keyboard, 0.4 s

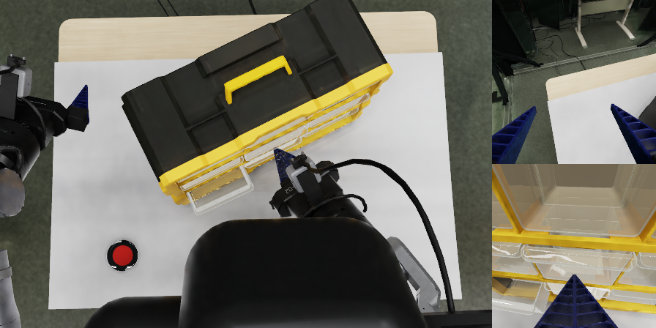R 54 1050 194, -51 41 76, 83 0 56, 0. L -326 1007 307, 19 57 80, 98 -1 -22, 103. Camera 1208, 0 99 16, 100 0 0

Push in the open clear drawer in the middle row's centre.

R> a3 w5
